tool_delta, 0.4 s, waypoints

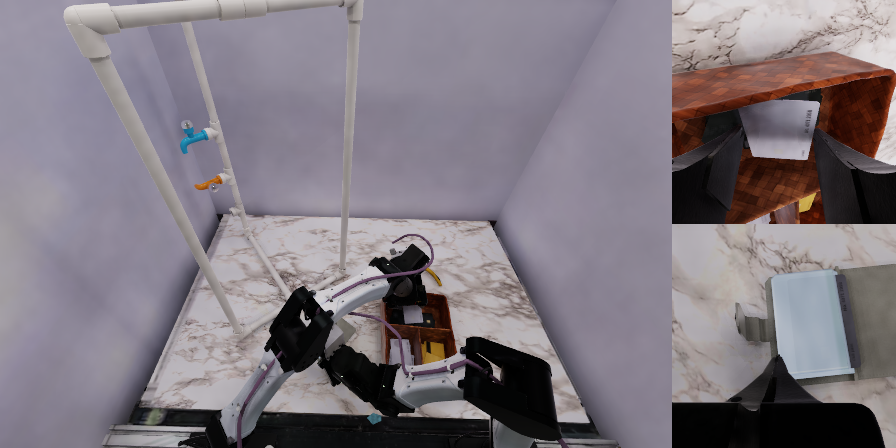R -27 799 285, -63 48 62, 70 1 71, 0. L 229 761 428, 44 83 34, 90 -42 -12, 53. Camera 834, 1 71 71, 100 -1 0

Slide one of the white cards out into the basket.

R471505498498488495500 L492501518495500503495
